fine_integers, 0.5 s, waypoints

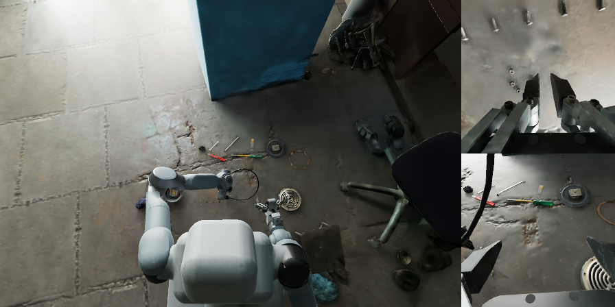R 296 -216 228, 80 11 -59, 14 -99 2, 101. L 353 19 30, 1 0 -100, 18 98 0, 14. Camera 77 -24 1554, 33 0 -94, 0 -100 0
29564,-21602,22775,-27468,-2143,-14059,10140,35298,1935,2984,2778,31220,34,1417

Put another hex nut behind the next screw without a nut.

29564,-21602,22775,-27468,-2143,-14059,10140,36791,52,2653,2725,31235,45,1356
